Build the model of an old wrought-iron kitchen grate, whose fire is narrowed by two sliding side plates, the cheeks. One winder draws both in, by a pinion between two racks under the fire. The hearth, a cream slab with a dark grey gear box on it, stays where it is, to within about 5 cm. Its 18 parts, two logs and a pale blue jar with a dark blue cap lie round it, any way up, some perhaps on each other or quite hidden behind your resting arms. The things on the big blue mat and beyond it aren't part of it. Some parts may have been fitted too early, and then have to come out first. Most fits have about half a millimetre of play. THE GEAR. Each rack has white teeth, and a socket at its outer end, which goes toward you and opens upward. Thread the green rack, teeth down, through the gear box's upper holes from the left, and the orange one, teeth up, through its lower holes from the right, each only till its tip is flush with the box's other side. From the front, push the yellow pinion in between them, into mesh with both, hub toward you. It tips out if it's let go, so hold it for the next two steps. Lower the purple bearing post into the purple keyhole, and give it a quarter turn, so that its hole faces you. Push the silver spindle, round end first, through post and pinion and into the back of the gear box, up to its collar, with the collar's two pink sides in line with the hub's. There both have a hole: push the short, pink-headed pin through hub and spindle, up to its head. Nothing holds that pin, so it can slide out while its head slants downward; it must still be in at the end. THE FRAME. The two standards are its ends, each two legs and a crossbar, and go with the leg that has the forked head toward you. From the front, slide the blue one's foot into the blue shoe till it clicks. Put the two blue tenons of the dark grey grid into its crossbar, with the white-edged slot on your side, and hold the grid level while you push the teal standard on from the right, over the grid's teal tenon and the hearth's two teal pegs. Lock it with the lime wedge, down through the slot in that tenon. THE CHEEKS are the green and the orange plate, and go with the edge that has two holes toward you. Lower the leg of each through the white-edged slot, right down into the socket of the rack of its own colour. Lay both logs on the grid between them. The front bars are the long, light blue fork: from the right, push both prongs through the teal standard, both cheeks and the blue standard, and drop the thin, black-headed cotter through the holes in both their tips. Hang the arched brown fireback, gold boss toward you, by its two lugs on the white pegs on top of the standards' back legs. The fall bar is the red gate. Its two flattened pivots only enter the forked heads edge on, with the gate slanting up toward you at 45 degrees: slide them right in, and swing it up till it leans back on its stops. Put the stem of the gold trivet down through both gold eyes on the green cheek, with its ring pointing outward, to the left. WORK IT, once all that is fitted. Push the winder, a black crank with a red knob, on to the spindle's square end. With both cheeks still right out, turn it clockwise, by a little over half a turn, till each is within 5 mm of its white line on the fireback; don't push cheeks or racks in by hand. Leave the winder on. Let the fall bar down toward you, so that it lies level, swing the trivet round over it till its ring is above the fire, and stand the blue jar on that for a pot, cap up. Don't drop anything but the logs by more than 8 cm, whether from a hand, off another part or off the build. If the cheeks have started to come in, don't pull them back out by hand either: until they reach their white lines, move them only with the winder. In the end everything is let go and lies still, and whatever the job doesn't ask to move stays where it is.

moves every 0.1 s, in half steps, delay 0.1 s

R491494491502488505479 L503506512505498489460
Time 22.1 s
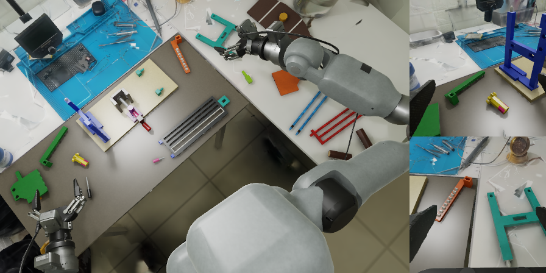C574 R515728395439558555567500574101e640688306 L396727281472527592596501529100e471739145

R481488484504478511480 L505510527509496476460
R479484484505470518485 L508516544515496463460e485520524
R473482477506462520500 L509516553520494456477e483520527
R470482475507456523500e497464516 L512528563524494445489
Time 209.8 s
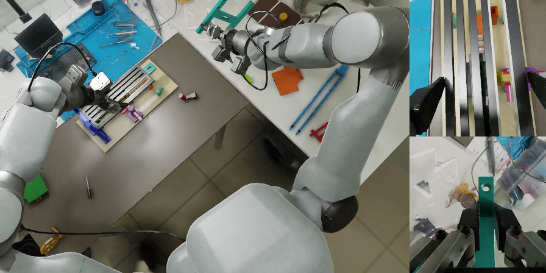C574 R498729406440549563426436479016e573613322 L432745351535587535570501428084e410636244

R473522472529440498490
R472518476529440498490
R471518478529440498490
R467518476529438498490
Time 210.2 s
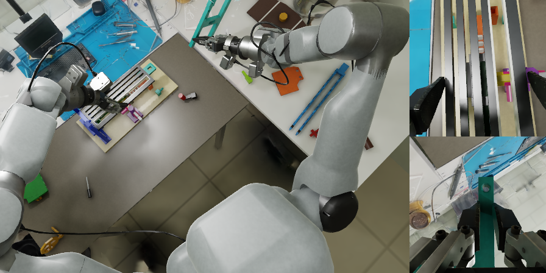C574 R490734397416539538446447435016e570622330 L432745351535587535570501428084e410636244

R467520476529438498490
R464520479531438499490
R461518475531438499490
R460518472529438498490e479560532
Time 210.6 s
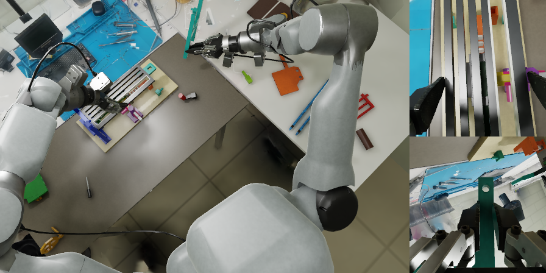C574 R484739389406535503483464408016e564633338 L432745351535587535570501428084e410636244

R460522472531436499490e479566530
R458520476532434502490
R462528473529438500490
R460530472526440501490e464572521
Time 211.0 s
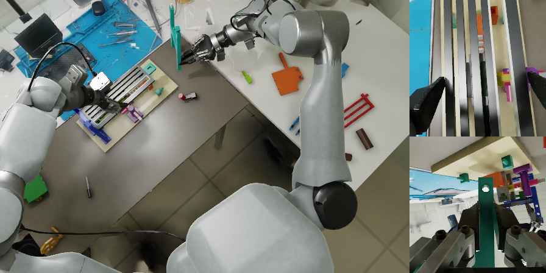C574 R477745380414540467529485406016e557647344 L432745351535587535570501428084e410636244

R466534473522448501490e475572517
R465528479518458504490
R474524481513468501490
R481518484511474501490
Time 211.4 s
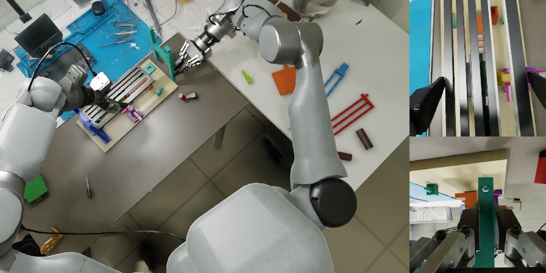C574 R472752373430546445561497421016e550660347 L432745351535587535570501428084e410636244

R487514490509480500490e497534505
R486510491507482499490e506532505
R482496500503492504490
R489492504
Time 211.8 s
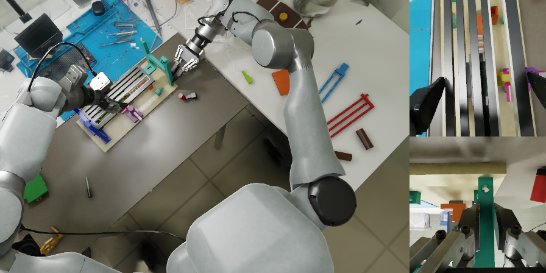C574 R470757370440550438572500431016e548666348 L432745351535587535570501428084e410636244

R496494503
R497494501
R497494501
R497494501
R497494501
R496496503
R497496501
hold
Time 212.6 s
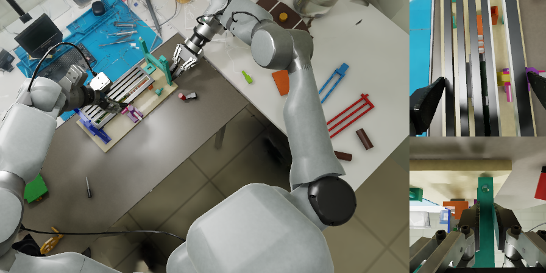C574 R469756371440550437572501431016e548667348 L432745351535587535570501428084e410636244

hold
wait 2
R498506499497504501490 L501500503
R497510501495506502490 L502500505
R498510499 L500500504
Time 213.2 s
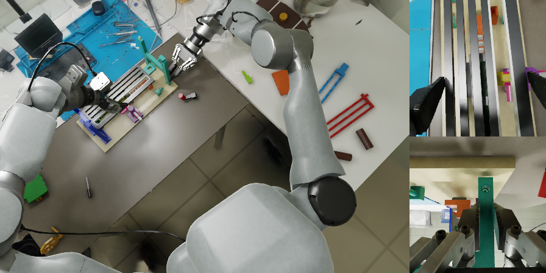C574 R468756371438549438571501430016e548667348 L432745351535587535570501428084e410636244

R501506498e523518507
R499502497e528512506
R494500493
R493500490
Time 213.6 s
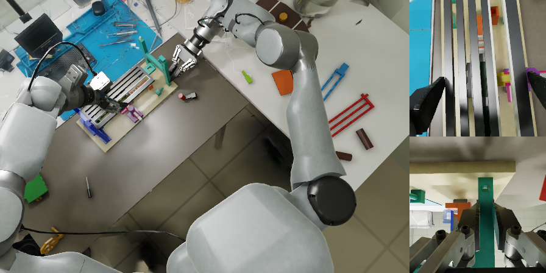C574 R468757371438548438570500429016e552669349 L432745351535587535570501428084e410636245

R496500494
R496500494e521512503
R494502493e524514505
R492500489
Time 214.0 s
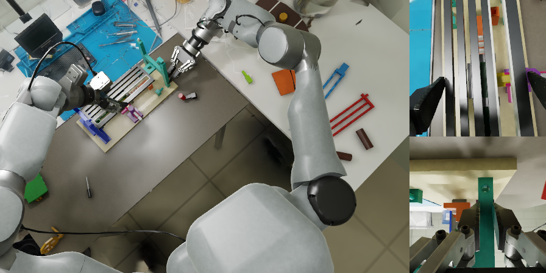C574 R467757370438549438571500429016e553669349 L432745352535587535570501428084e410636245

R490500489
R492500489
R500500500
L500500500
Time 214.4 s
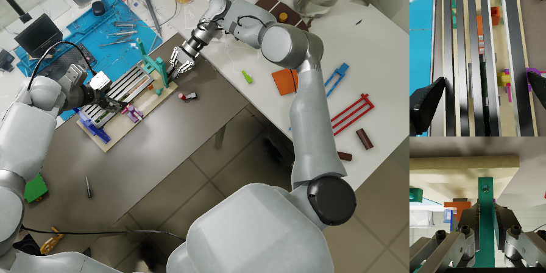C574 R466757369437548438570500429016e555670349 L432744352535587535570501428084e410636245

hold
hold
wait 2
R501500503
hold
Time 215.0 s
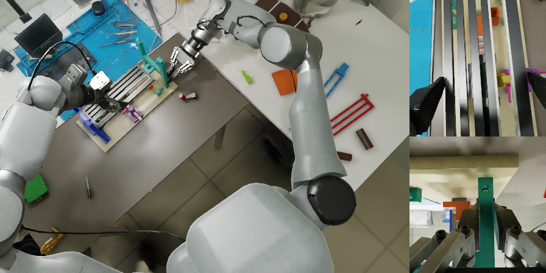C574 R466757369438547438571500429016e555671349 L432744352535587535570501428084e410636245

R502500501503498499490e514510502
Re514510502
hold
hold
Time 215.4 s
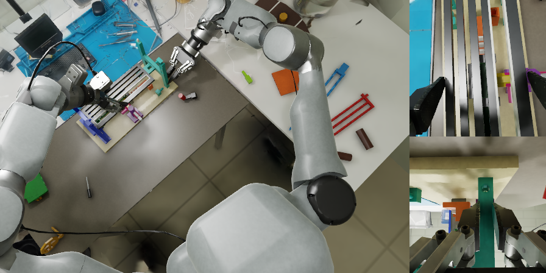C574 R466757369438548438571500430016e556672350 L432744352535587535570501428084e410636245

hold
hold
hold
hold
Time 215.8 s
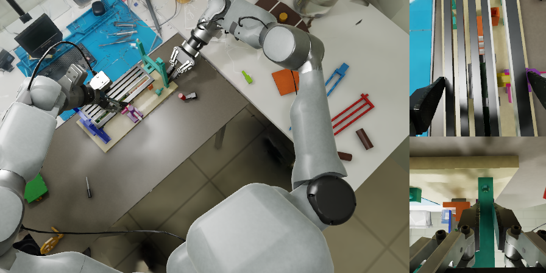C574 R466757369438548438571500430016e556672350 L432744352535587535570501428084e410636245

R497500496
R493500492
R493500492
R493500492
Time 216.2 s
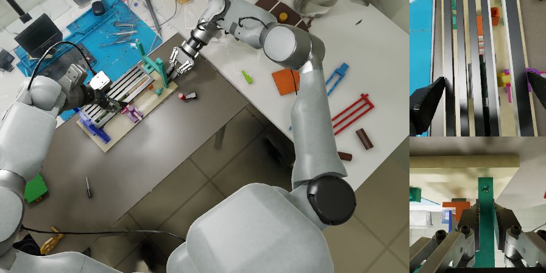C574 R466757369438548438571500430016e557672350 L432744352535587535570501428084e410636245

R496500494e513512501
R495500496e514514502
R495498496
hold
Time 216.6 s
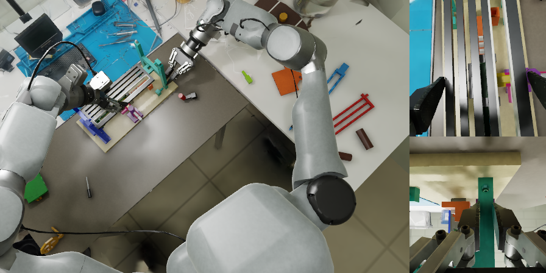C574 R465757368438549438571500430016e558673350 L432744352535587535570501428084e410636245

hold
hold
R497500496 L500500500500500500517
R495500496 L500500500500500500517
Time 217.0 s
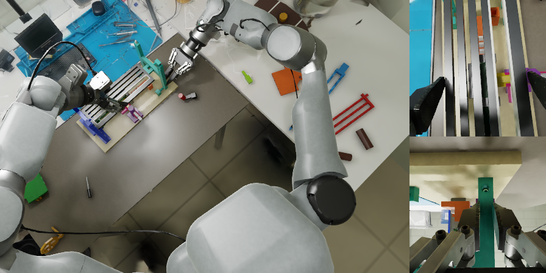C574 R465757368438548438571500430016e558673350 L432744352535587535570501428084e410636245

R494500493 L500500500500500500514
R494500493 L500500500500500500505
R494500493e513504501
R494500495e515506500
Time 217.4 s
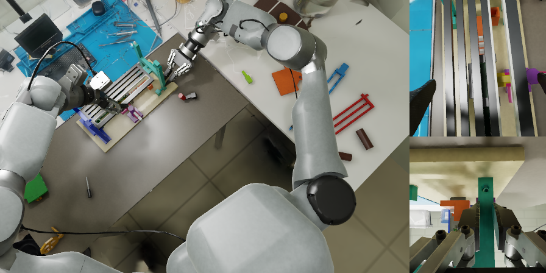C574 R464757367438549438571500430016e559673350 L432744352535587535570501428099e410636245

R494500493
R494500493
R493500492
R491500491
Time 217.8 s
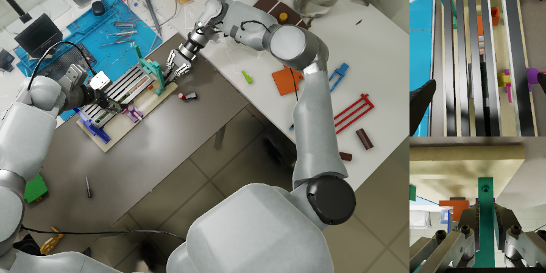C574 R464757366438549438571500430016e560674350 L432744352535587535570501428099e410636245

R491500491
R493500492e511504501
R494500495e513506501
R494500495
